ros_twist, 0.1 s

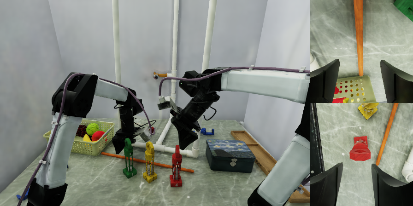R 188 -86 191, 1 56 -83, 100 -2 0, 43. L 332 156 58, -12 -6 -99, -96 25 10, 64. Camera -321 -11 520, 94 3 -35, 3 -100 0

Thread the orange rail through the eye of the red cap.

right_twist: {linear: {x: 0.004, y: -0.001, z: 0.000}, angular: {x: 0.00, y: 0.00, z: 0.00}}
right_gripper: {position: 0.045}
left_twist: {linear: {x: 0.000, y: 0.000, z: -0.007}, angular: {x: 0.00, y: 0.00, z: 0.00}}
left_gripper: {position: 0.063}
